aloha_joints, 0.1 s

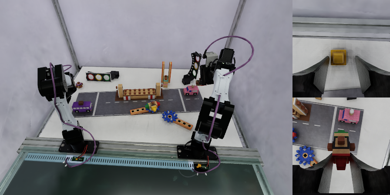R joints -20 63 66 -47 -27 -23, 291 -342 239, 75 21 -62, 27 -96 -1, 31. L joints 21 97 49 -22 -45 -62, 266 514 30, -2 75 -66, 100 3 1, 53. Camera -459 -83 819, 72 5 -69, 6 -100 -1
[0.368, 1.686, 0.861, -0.379, -0.786, -1.088, 0.61, -0.349, 1.099, 1.159, -0.827, -0.473, -0.406, 0.36]

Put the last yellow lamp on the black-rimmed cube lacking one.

[0.382, 1.693, 0.825, -0.331, -0.794, -1.064, 0.61, -0.349, 1.099, 1.159, -0.827, -0.473, -0.406, 0.00]
